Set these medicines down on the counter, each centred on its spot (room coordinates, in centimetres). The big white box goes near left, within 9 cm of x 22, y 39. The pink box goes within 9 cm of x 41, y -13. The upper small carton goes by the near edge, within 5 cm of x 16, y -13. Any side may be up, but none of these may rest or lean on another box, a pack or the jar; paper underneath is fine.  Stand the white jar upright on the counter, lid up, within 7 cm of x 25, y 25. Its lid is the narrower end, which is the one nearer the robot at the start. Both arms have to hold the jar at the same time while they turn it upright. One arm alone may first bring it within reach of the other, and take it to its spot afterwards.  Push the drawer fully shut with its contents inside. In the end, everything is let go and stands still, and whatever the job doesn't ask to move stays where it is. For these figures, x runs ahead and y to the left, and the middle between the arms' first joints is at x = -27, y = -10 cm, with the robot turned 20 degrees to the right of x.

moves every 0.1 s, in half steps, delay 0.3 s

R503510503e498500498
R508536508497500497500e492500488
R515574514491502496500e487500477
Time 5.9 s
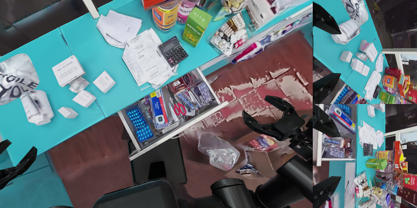C582 R589643266457557570586501552103e590654163 L374646231521559578597497476104e402654134

R517610514489502495500e479500467
R514640509487502495500e471498457
R506664499485502495500e466494449
R491678486486500497500e463490445
R476682468486500499500e459488444
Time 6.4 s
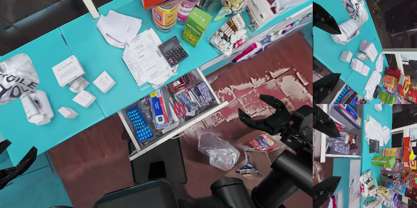C582 R593659270461562568586498551103e587654159 L374646231521559578597497476104e402654134

R466676451488502499500e459484446
R457656445490502500500e462482449
R454632440491502502500e468482458
R458596450493502503500e474486468
R473560463e484490480
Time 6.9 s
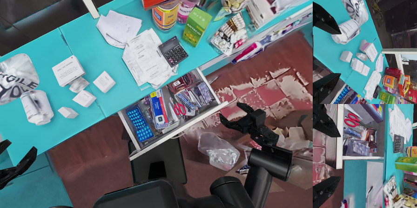C582 R589701265466569564587498549103e578651147 L374646231521559578597497476104e402654134

R487524485e494496492
R497506495
hold
hold
hold
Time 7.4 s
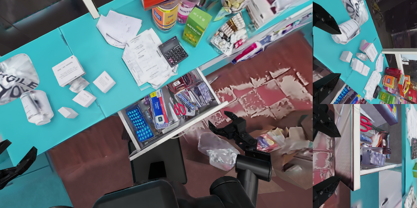C582 R583717257466571562588500548103e573649141 L374646231521559578597497476104e402654134

R497502505 L500500500500500500460
R493502511 L500500500500500500460
R490498516e534486504 L500500500500500500460
R492496519e544480504 L500500500500500500473
R492502508 L500500500500500500488e497490487
R490500510 L500500500500500500495e497488485
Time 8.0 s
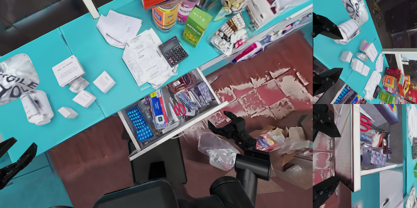C582 R582717260466570563588501547103e575649141 L374646231521559578597497476066e402653134

R490498516e527490508 L497500497
R489496520e532488511
R489500514
R486500517
R484496527
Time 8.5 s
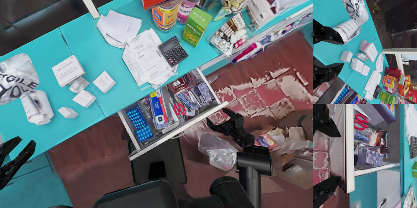C582 R580718263466571562588500548103e581647143 L373645231521559578597497476055e402652132

R482494533e520502521
R482494533e524502522
R483494531 Le498492489
R481496529 Le499490487
R481494531 L498502498
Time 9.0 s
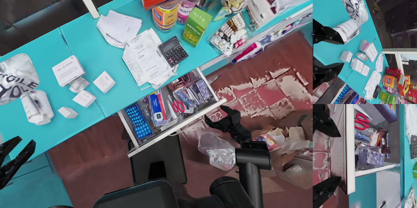C582 R577718267466571561588500548103e585647147 L374645231521559578597497476055e402652132

R481494531
R480492533
R480494533
R482494533
R483494531
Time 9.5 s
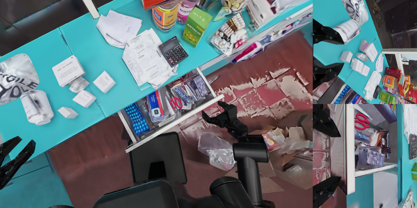C582 R574718273466572561588501548103e587649151 L373645231521559578597497476055e402651131

R483494529
R483494531
R483494531
R485496531
R485496531
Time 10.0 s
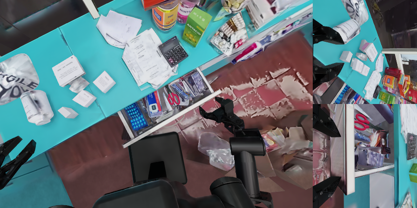C582 R570718279466572561588501548103e587653158 L374646231521559578597497476055e402651131

R485496531
R485496529 Le498492489
R485496529 Le498490489
R485496529 L497500497
R485496531
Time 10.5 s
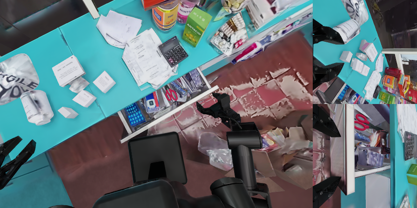C582 R567718286466571561588501548103e587656164 L374645231521558579597497476055e402651130

R485496531
R485494529
R485494529
R483496531
R483496531
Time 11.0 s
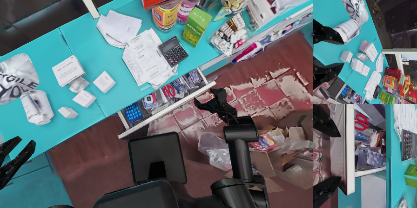C582 R563718292466571561588501548103e587658170 L373645231521559578597497476055e401650129

R485494529
R485494529
R485496529 Le500492490
R485496531 Le500490490
R485496529
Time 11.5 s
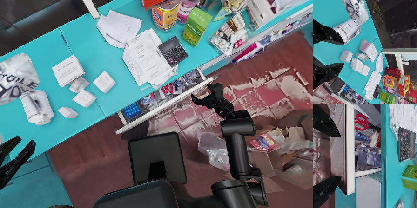C582 R560718298466571561588501548103e586660176 L373645231521559578597497476055e401649129

R485494529
R485494529
R485494529
R489494520
R490494518
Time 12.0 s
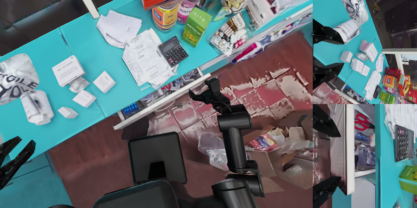C582 R557718304466571561588501548103e585662182 L373645231521559578597497476055e401649128

R491498521
R491498521
R492496519 Le500490490
R492496519 Le500490490
R492496519 L498502498
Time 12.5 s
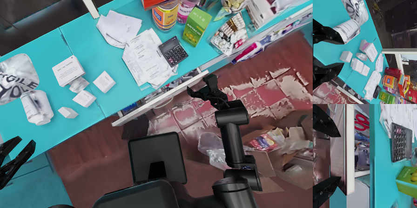C582 R554718309466571561588501548103e583663187 L373645231521559578597497476055e401648128

R492496517
R493496515
R495496513
R495496513
R495496513
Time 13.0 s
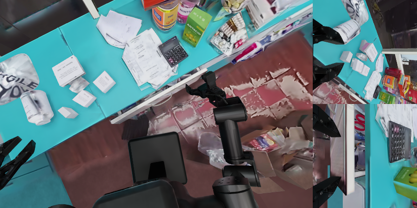C582 R553718312466571561588501548103e583663190 L373645231521559578597497477055e401647127

R495496511
R495498511
R496498509 Le500490490
R496496507 Le499488487
R496496507 L497502497
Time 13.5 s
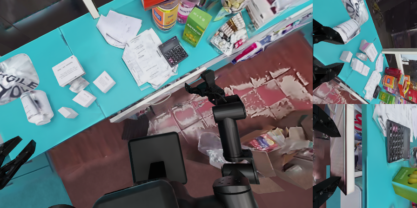C582 R552718314466571561588501548103e582664192 L374646231521559578597497476055e401647126

R496496509
R494496509
R496496509
R496496509
R496496509
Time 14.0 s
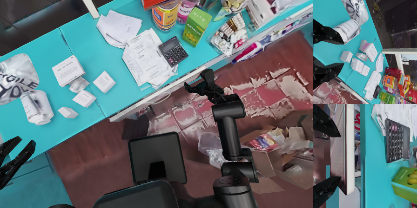C582 R551718315466571561588500548103e582664193 L373646231521559578597497476055e401646125

R496496507
R496496507
R496498509
R496498509 Le500490490
R496496507 Le500490490
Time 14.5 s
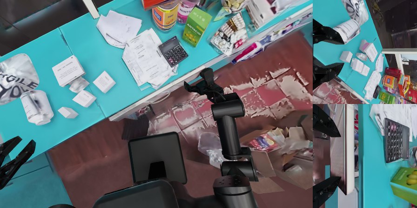C582 R551718316466571561588501548103e581664194 L373646231521559578597497476055e401645125

R495496505 L499502496
R495494505
R495494505
R495494505
R495494505
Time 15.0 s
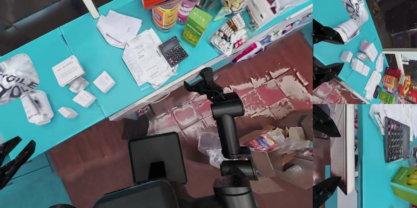C582 R551718316466572561588500548103e581664195 L373646231521559578597497476055e401645124

R495494505
R495494505
R495494505
R495494505
R495494505
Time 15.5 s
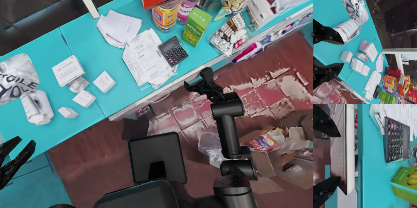C582 R551718316466572561588500548103e582664194 L373646231521559578597497476055e401644124

R495494505
R495494505
R495494505
R500484500e503498497
R511454486e512496484
R526422467e523490468
R537412453e532484460
R532420450e529484461
R521446462e521488472
R510476482e509494486
R505496495
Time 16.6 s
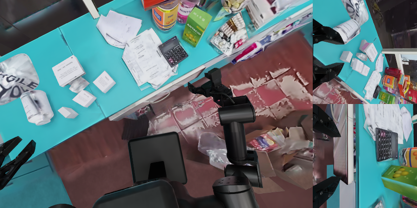C582 R555702308465571561588501548103e585662190 L373646231521559578597497476055e401644124

R504500499
R504500499
R504500499
R504500499
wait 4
L498498502e498498502
L494494507501504506500e489494502
L487490511498508516500e481486502
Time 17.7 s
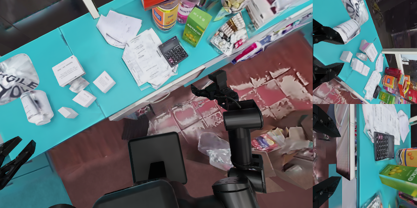C582 R556699306466571562588500548103e587661187 L374645231521558578597497476055e400644124

L480486518497510522500e470478504
L478480524498514528500e460472505
L479476530496520534500e455464508
L482474537495524540500e446458513
L484474546494530546500e440452519
L493476552491534549500e437446525
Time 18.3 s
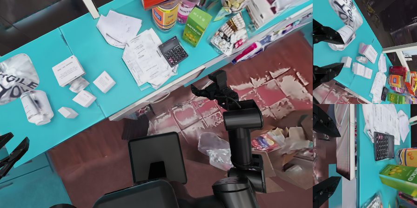C582 R556699306466571562588500548103e587661187 L369640236516563576592518466055e393638125

L500478555488538555500e435440533
L511482560487544559500e436434541
L521490564485550560500e436432549
L529502564480554561500e437430560
L537512564477558565500e443430569
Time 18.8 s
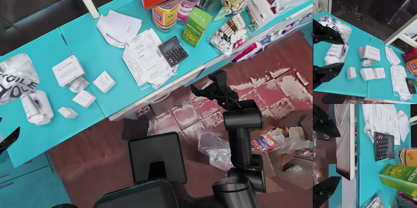C582 R556699306466571562588500548103e587661187 L367634248507572569564550442055e380627131

L544522561477560567500e448430576
L549534558475564568500e456432586
L550544552472566570500e463436594
L549552548470566569500e471440602
L546558541470566571500e482446609
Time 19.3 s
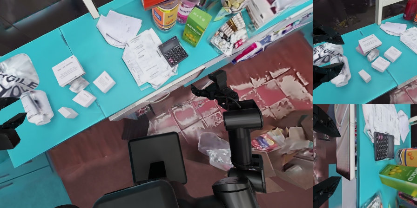C582 R556699306466571562588500548103e587661187 L376636265489583555483553417055e365608150

L543560538470566571500e491452613
L539560537470566571500e500460617
L534558538472566572500e511468617
L534548540474564570500e519474615
L534544540476562569500e526482612
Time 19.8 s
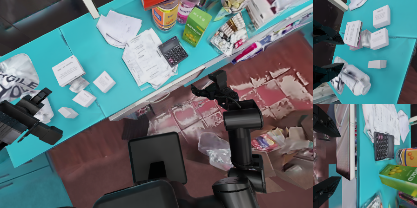C582 R556699306466571562588500548103e587661187 L385647274467582547423505437055e361597173

L536540543479562567500e534490606
L539534544482558564500e539496599
L545526545486554561500e545500594
L549520546489552557500e547506584
L552516544493548552500e547508576
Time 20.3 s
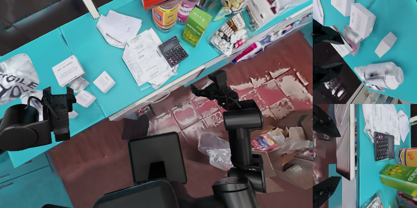C582 R556699306466571562588500548103e587661187 L393658286447562559422437496055e367592202

L554512543496544546500e547510566
L555508537497540542500e545512557
L552506532498534536500e542512548
L549504527500528529500e536512541
L540502523501522523500e530510531
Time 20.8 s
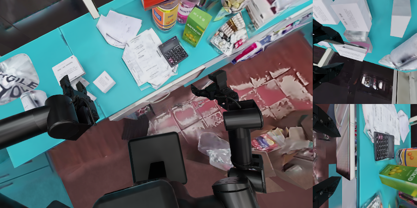C582 R556699306466571562588500548103e587661187 L404661296451543576459412523055e377593219

L531502517500516516500e522508521
L518502510500510510500e513504513
L509500506501504504500e507500506
hold
hold
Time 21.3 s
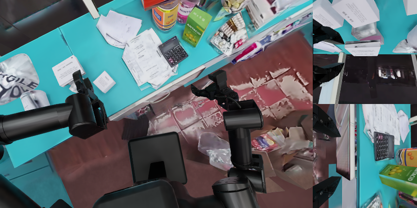C582 R556699306466571562588500548103e587661187 L414661302460533585485406530055e385595227

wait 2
L498518508e503510503
L492556517e507532506
L491572512e509538506
L496548501e505522503
L500514498
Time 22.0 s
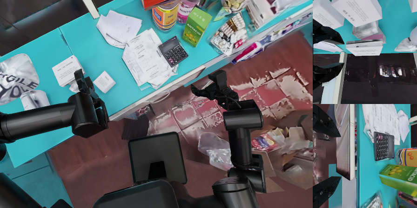C582 R556699306466571562588500548103e587661187 L414665304460531586486405528055e386597228

hold
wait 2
L494502509502496500500e505504505
L479506530505486503500e521512517
L465512547507476506500e541520530
L463512553509470506500e550524534
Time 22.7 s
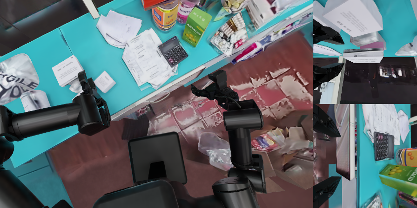C582 R556699306466571562588500548103e587661187 L413671305460532586486405529055e388601229

L467510546509472504500e550526532
L481508529506482501500e534518520
L493504511502492500500e517510508
hold
hold
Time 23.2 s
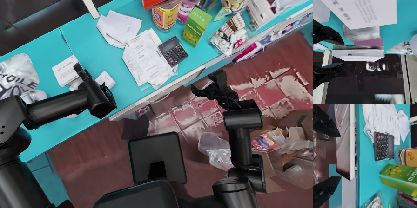C582 R556699306466571562588500548103e587661187 L404672315441524577485403519055e396605235

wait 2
L500498500500500500492
L500496500500500500492
L500490500500500500484
L500486500500500500484
L500480500500500500484
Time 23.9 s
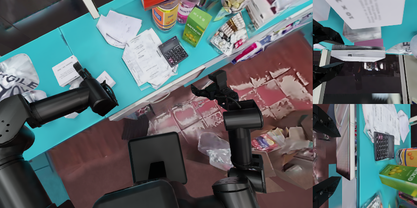C582 R556699306466571562588500548103e587661187 L404673316439524576485403518051e397606236

L498478502500500500484e501474504
L498476502502500500484e501470504
L500474502502500502484
L502474502500500500484
L502472502502502500485
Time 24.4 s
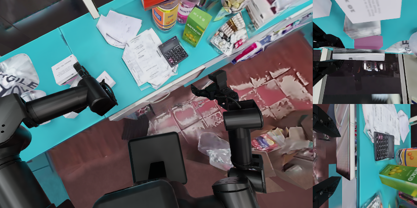C582 R556699306466571562588500548103e587661187 L404669316439524576484403519027e397602236

L500472502502500500492
L496476501500500500492e502468500
L497482503502500500492e503472503
L501486504
L502494500
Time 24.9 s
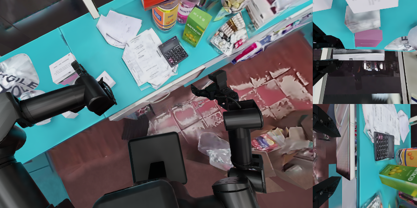C582 R556699306466571562588500548103e587661187 L404664316439525575484403519026e397598236

hold
hold
hold
hold
L484496498500496498490e493496496
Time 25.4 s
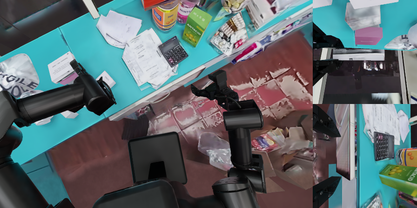C582 R556699306466571562588500548103e587661187 L404662316439524576485403518026e396595236

L440486495504482493490e477488485
L379470483509462486490e458478470
L323452467517442479490e439468453
L284440441525426473490e425464434
L262434412531414464490e414462415
L255440377538404457490e411466396
L263450349548396451490e414476380
